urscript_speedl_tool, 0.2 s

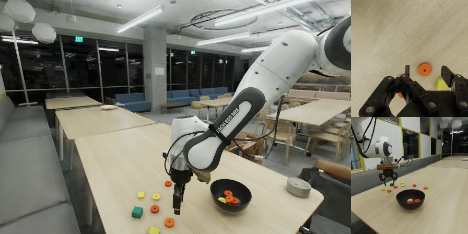R 15 475 535, -4 100 -1, -18 -2 -98, 59. Camera 550, 0 24 97, 100 -1 0

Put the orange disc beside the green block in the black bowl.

speedl(in_tool([-0.042, 0.024, 0.023, 0.01, -0.01, -0.05]), a=5)
rq_move(78)
